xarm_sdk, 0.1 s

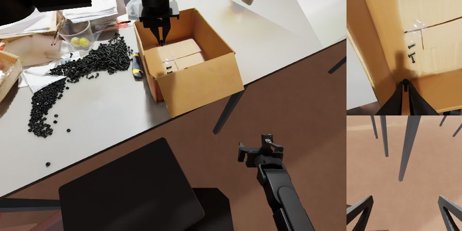R 421 -292 -135, 82 -11 -56, -3 -99 14, 99. L 657 64 156, 1 -1 -100, 10 -100 1, 9. Base. Camera 218 24 455, 50 1 -87, 0 -100 -1
right.set_servo_cartesian([421.4, -291.7, -135.3, 165.9, -54.7, 9.6])
right.set_gripper_position(844)
left.set_servo_cartesian([656.7, 63.7, 156.3, 179.3, -0.5, 5.5])
left.set_gripper_position(75)
base.move(0.0, 0.0, 0.0)

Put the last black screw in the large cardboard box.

right.set_servo_cartesian([421.3, -291.5, -135.4, 165.9, -54.7, 9.7])
left.set_servo_cartesian([661.7, 45.9, 135.0, 179.5, -0.3, 4.8])
left.set_gripper_position(0)
